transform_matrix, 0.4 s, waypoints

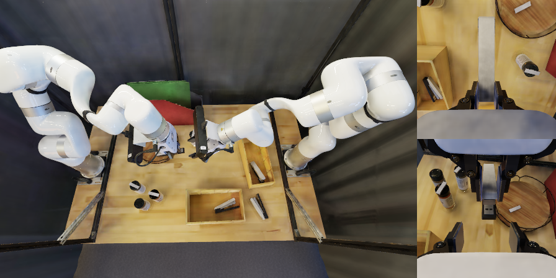R -27 -3 284, -1 71 -70, 100 6 6, 59. L -28 61 296, 5 -17 -98, 100 6 5, 21. Camera -328 -60 1002, 43 -1 -90, -4 -100 0
right matrix: -0.086 0.996 -0.006 -0.027 0.697 0.064 0.714 -0.003 0.712 0.057 -0.700 0.284; gripper: 0.059
left matrix: -0.051 0.997 0.055 -0.028 0.984 0.060 -0.169 0.061 -0.172 0.045 -0.984 0.296; gripper: 0.021

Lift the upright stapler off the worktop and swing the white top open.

right matrix: -0.088 0.996 -0.008 -0.029 0.698 0.067 0.713 -0.003 0.710 0.057 -0.701 0.280; gripper: 0.057
left matrix: -0.039 0.998 0.052 -0.039 0.983 0.048 -0.177 0.031 -0.180 0.044 -0.983 0.326; gripper: 0.000
